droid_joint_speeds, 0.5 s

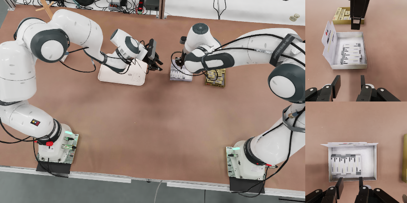R joints 36 15 2 -125 -6 145 45, 462 -161 123, 11 -1 -99, 1 -100 1, 34. L joints -20 37 -27 -109 -69 160 117, 475 -15 93, -2 -71 -71, -100 3 0, 40. Camera -210 -8 1085, 41 2 -91, 9 -100 2

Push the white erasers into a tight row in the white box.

[0.00, 0.00, 0.00, 0.00, 0.00, 0.00, 0.00, 0.61, 0.00, 0.01, 0.00, 0.01, 0.00, 0.00, 0.00, 0.55]
